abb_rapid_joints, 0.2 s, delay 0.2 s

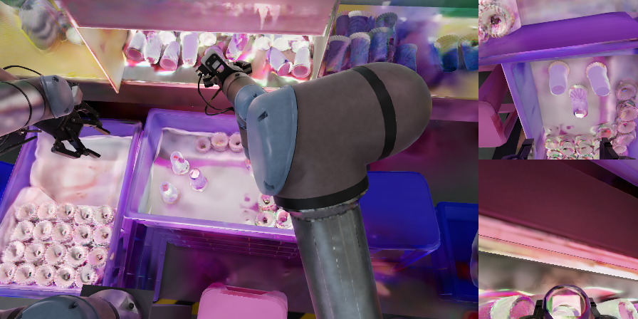R joints 113 -36 97 -211 -87 -1, 693 144 26, 78 39 -50, -44 90 1, 39. L joints 106 -73 120 -122 -121 119, 413 420 40, -8 -57 -82, 99 -13 -1, 62. Camera 72 3 751, 41 7 -91, 9 -100 -4
T_ROB_R: MoveAbsJ [112.7,-36.1,97.4,-210.8,-86.6,-1.1], vmax, fine, tool0;
T_ROB_R: g_MoveTo 39.5;
T_ROB_L: MoveAbsJ [106.1,-72.7,119.7,-121.6,-121.3,118.6], vmax, fine, tool0;
T_ROB_L: g_MoveTo 62.2;

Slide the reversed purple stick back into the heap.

T_ROB_R: MoveAbsJ [112.3,-36.2,97.7,-211.1,-87.1,-0.7], vmax, fine, tool0;
T_ROB_R: g_MoveTo 56.7;
T_ROB_L: g_MoveTo 61.7;
